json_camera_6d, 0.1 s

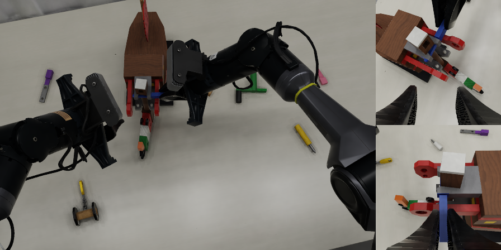R -41 -61 801, -71 25 66, -2 -94 34, 7. L -138 -22 744, 39 -22 90, 46 89 2, 37. Camera 904, 0 -33 -94
{"right": {"position": [-0.041, -0.061, 0.801], "rotation": [-0.708, -0.227, -0.669, -0.020, -0.940, 0.340], "gripper": 0.007}, "left": {"position": [-0.138, -0.022, 0.744], "rotation": [0.801, -0.402, -0.445, 0.456, 0.890, 0.016], "gripper": 0.037}}

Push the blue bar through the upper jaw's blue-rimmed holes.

{"right": {"position": [-0.041, -0.062, 0.802], "rotation": [-0.708, -0.226, -0.669, -0.014, -0.943, 0.333], "gripper": 0.019}, "left": {"position": [-0.138, -0.022, 0.744], "rotation": [0.801, -0.401, -0.445, 0.456, 0.890, 0.018], "gripper": 0.038}}
